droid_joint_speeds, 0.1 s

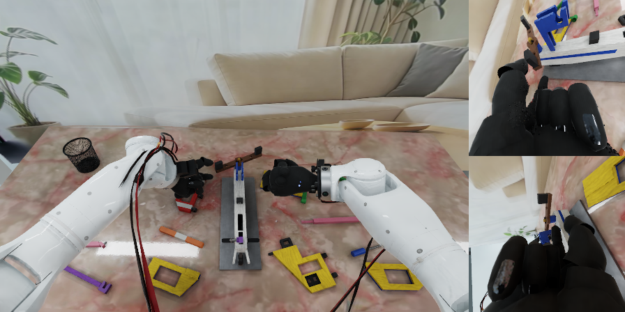R joints -59 -58 53 -65 -145 -10 -62, 543 -128 132, 54 18 -82, -9 -96 -27, 15, tips 5 -143 185, 13 -157 180, -26 -133 97, -14 -131 88, 7 -125 77. L joints 50 -68 -44 -69 -96 43 44, 568 51 119, 50 -86 -12, -9 8 -99, 40, tips -52 124 194, -39 161 188, -41 124 94, -31 126 85, -12 122 85. Camera 96 -12 689, 68 -1 -73, 0 -100 1

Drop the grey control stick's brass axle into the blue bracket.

[0.00, 0.00, 0.00, 0.00, 0.00, 0.00, 0.00, 0.80, 0.000, 0.000, 0.000, 0.000, 0.000, 0.000, 0.000, 0.000, 0.000, 0.000, 0.000, 0.000, 0.000, 0.000, 0.000, -0.06, 0.22, 0.25, -0.13, -0.32, -0.16, -0.01, 0.53, 0.000, 0.000, 0.000, 0.000, 0.000, 0.000, 0.000, 0.000, 0.000, 0.000, 0.000, 0.000, 0.000, 0.000, 0.000]
